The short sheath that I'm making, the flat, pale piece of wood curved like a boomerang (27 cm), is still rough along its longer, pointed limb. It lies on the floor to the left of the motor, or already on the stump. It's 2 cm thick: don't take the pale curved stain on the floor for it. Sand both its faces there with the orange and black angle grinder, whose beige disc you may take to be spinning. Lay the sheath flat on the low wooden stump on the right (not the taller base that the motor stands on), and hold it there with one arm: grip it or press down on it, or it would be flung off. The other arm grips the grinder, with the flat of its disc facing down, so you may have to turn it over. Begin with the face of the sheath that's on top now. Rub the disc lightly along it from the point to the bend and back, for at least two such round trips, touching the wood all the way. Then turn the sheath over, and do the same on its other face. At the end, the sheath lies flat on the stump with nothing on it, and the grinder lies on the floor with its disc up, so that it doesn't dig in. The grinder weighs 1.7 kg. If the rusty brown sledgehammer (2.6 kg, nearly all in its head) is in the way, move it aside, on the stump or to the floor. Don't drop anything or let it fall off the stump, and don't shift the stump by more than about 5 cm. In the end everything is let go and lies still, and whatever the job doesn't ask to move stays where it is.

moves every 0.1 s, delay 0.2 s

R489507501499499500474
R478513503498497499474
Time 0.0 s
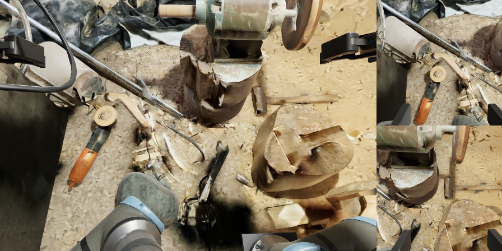C564 R575588328499587549600499503087 L424587324497588548600503501087

R455527505495494498476
R441535507494492498493
R430543508493491498500
R430543509493492498500
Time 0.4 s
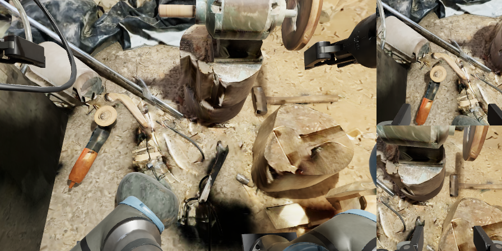C564 R565594329498589545600498508061 L424587324497588548600503501087

R429543509493492497500
R429543509493491497500
R430543509493491498500
R430543510493491498500
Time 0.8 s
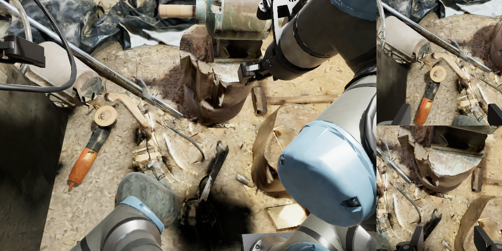C564 R542608332497592538598496518062 L424587324497588548600503501087

R431544513493492498500
R433544515493492498500
R435544520493492498500
R437544522493492498500
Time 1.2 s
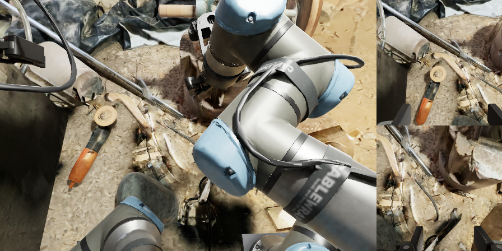C564 R513626336496596528595495531062 L424587324497588548600503501087

R439544527494492498500
R441545529494492498500
R443546534494492498500
R445547537494493498500
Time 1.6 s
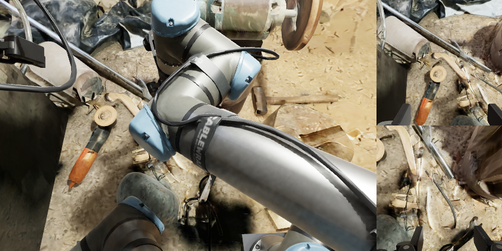C564 R492640343496598520592496539062 L424587324497588548600503501087

R448547542495493498500
R450547545495493498500
R452548547495493498500
R452548547494494498500
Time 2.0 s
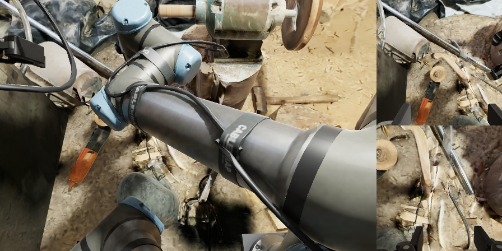C564 R469659358497599512587496550062 L424587324497588548600503501087

R453549547494494498500
R453549548495494499500
R459551543496494499500
R463552539496495499500
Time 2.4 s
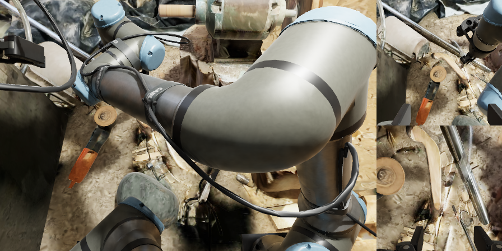C564 R451676375499600505582498557062 L424587324497588548600503501087

R473556529496497499500
R479559524497498499500
R490557514
R494552510
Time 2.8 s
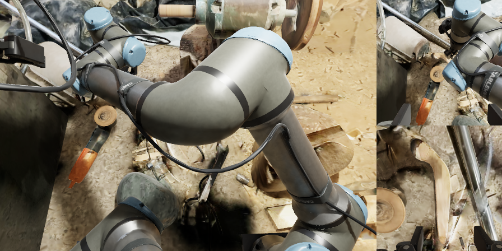C564 R437696388500600500579500561062 L424587324497588548600503501087

R499537505
R499525504500500500495
R500511502
R500506501
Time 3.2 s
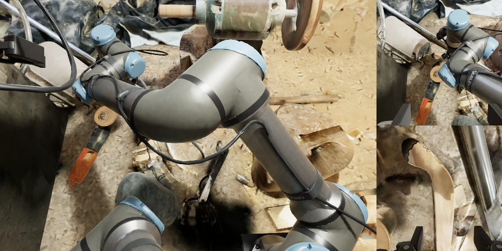C564 R435712391500600500579500562062 L424587324497588548600503501087

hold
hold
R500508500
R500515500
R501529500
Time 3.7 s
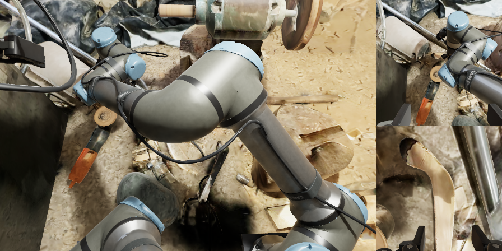C564 R435714392500600500579500562057 L424587324497588548600503501087

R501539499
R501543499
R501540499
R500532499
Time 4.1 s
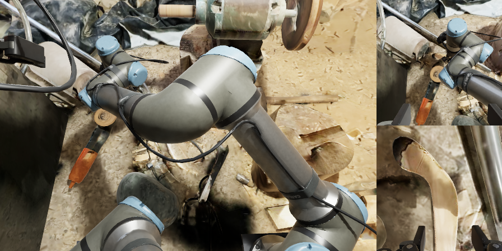C564 R435725392500600500579500562057 L424587324497588548600503501087

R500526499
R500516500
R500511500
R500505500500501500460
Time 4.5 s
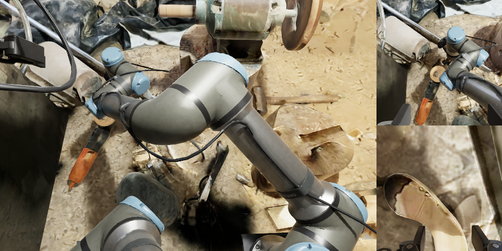C564 R435736391500600500579500562057 L424587324497588548600503501087

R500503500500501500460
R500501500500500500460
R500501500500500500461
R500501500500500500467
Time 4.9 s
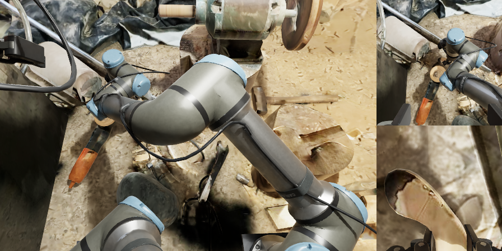C564 R435738391500600500579500561036 L424587324497588548600503501087

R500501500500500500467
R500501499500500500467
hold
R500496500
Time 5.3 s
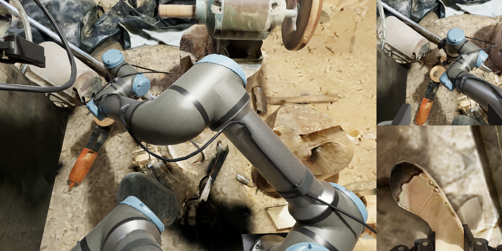C564 R435738391500600500579500561032 L424587324497588548600503501087

R501490500
R502474500
R503460501
R506445498500502500490
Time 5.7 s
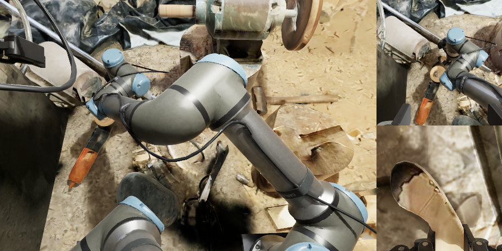C564 R435736391500600499579500561032 L424587324497588548600503501087

R508438496500504500490
R517439487501508500490
R524445480501510500490
R536456467500514500490
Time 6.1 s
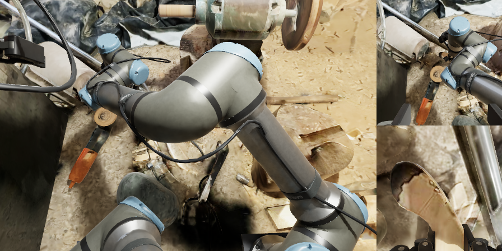C564 R438717390501600499581500559032 L424587324497588548600503501087

R542462461500516501490
R550470453500519501490
R552471452501519500490
R553473450500520500490
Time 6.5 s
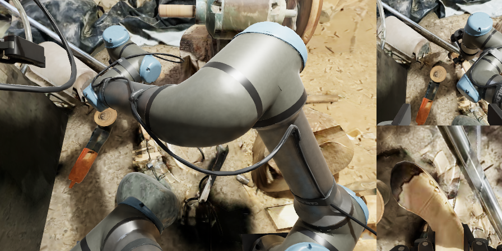C564 R451702378500600499590500543032 L424587324497588548600503501087

R553473450500520500490
R553473449500520501490
R554473449501520500490
R554474451501520500490
